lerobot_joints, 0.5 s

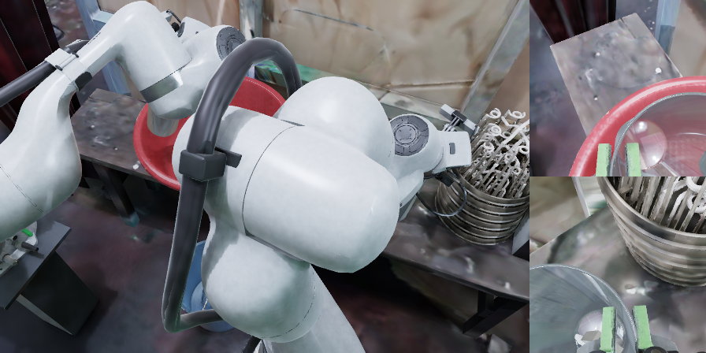R joints -37 -18 27 -165 18 186 0, 467 -548 221, 56 -26 -79, -43 -91 0, 9. L joints 49 -68 -79 -104 -16 83 -86, 339 73 360, 24 73 -64, 94 -33 -3, 8. Camera -213 -433 982, 54 24 -81, 40 -92 0
{"right_j1.pos": -37.4, "right_j2.pos": -17.9, "right_j3.pos": 27.1, "right_j4.pos": -164.8, "right_j5.pos": 17.8, "right_j6.pos": 185.8, "right_j7.pos": 0.1, "right_grip.pos": 11, "left_j1.pos": 49.3, "left_j2.pos": -68.3, "left_j3.pos": -78.9, "left_j4.pos": -104.0, "left_j5.pos": -16.1, "left_j6.pos": 82.6, "left_j7.pos": -85.7, "left_grip.pos": 10}

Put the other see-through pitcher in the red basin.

{"right_j1.pos": -37.2, "right_j2.pos": -18.2, "right_j3.pos": 26.7, "right_j4.pos": -164.7, "right_j5.pos": 17.8, "right_j6.pos": 185.3, "right_j7.pos": -0.3, "right_grip.pos": 0, "left_j1.pos": 48.8, "left_j2.pos": -69.2, "left_j3.pos": -81.0, "left_j4.pos": -115.6, "left_j5.pos": -30.4, "left_j6.pos": 91.6, "left_j7.pos": -92.2, "left_grip.pos": 0}
